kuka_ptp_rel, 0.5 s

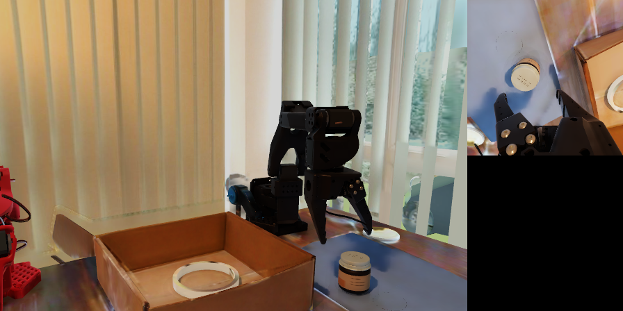R joints 19 20 -22 92 95, 218 -69 79, -1 0 -100, -30 -95 0, 57. Camera 587 -427 265, -87 47 -16, 48 88 1

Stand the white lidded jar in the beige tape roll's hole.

PTP_REL {A1 -2.55, A2 2.32, A3 0.23, A4 -2.69, A5 -0.26}
GRIP(58.4)
